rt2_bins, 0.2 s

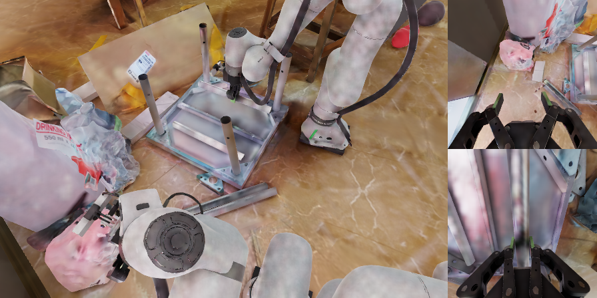R 407 -343 109, 0 -1 -100, -7 -100 1, 32. L 351 441 412, 50 0 -87, 0 -100 0, 85. Camera 100 490 1024, 22 -50 -84, -92 -40 0

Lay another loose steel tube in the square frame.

0 132 127 114 129 128 127 254 128 128 128 128 128 128 0
